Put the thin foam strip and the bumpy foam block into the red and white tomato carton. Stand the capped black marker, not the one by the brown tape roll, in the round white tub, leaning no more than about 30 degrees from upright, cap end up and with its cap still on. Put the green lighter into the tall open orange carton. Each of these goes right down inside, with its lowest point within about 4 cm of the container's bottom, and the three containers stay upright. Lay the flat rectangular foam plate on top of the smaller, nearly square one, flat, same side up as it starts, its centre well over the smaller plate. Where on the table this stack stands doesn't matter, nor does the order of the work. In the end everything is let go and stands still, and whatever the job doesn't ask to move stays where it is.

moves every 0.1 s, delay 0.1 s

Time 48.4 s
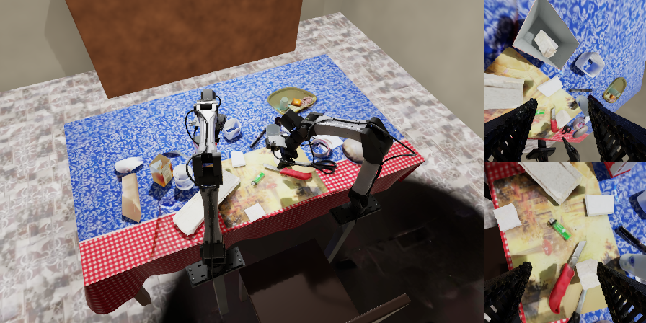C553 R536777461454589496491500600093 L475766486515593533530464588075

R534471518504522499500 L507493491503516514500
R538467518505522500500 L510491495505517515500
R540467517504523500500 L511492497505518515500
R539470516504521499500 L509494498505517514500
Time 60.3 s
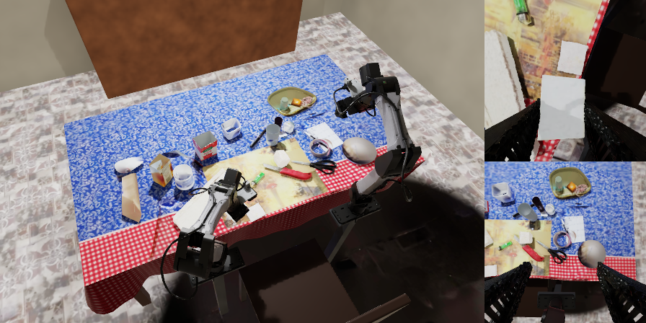C553 R602729484481588544592501539093 L497787404523595523563504422058

L516506498498505494500
L514503500500503494500
L514502501500502494500
L515503500500501494500
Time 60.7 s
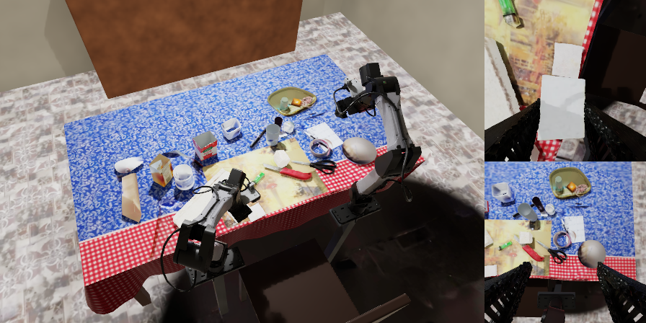C553 R602729484481588544592501539093 L500790405523595521559503419058

L514504500499500494500
L512504500499499494500
L512504501499499495500
L511503500499499495500
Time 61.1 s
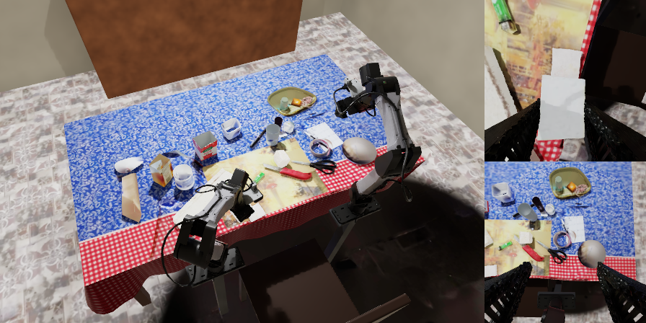C553 R602729484481588544592501539093 L502791406524595521557503418058

L509501498499498495500
L506500497499498495500
L505499496498498495500
L504499495498498496500
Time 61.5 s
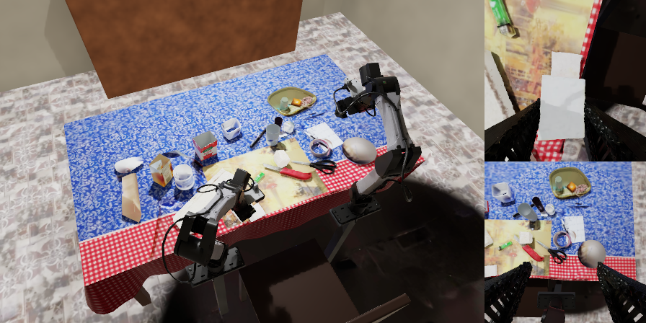C553 R602729484481588544592501539093 L503792407525595521557503418058

L504499495498498496500
L504498495498498495500
L504499495498498495500
L504499495498498496500
L505499495498499496500
L505498495498498495500
L504498495498498495500
L504498495498498495500
L505498495498498495500
L505498495498499495500
L505498495498499496500
L505498495498498495500
L505498495498499495500
L504498495498498495500
L505498495498498495500
L505498495498499495500
L505498495498499496500
L505498495498498496500
L505498495498499495500
L504498495499498495500
L504498495499498495500
L512501500499498494500
L519504506499498493500
L524510510499498493500
L525513512499498494500
